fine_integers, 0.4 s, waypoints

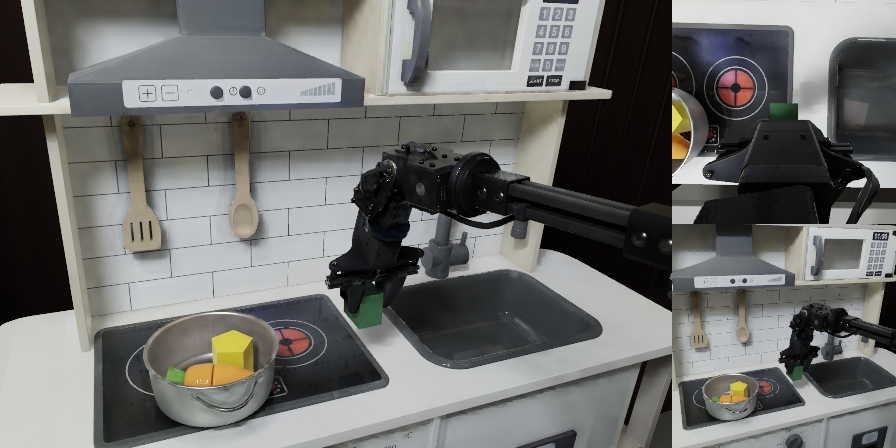R 327 42 74, 33 -1 -94, -3 -100 1, 25. Camera -101 287 351, 83 -40 -38, -42 -91 4
32668,4188,7441,30868,-406,5230,2548

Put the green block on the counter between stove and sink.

32796,1245,4625,30770,-657,5348,0
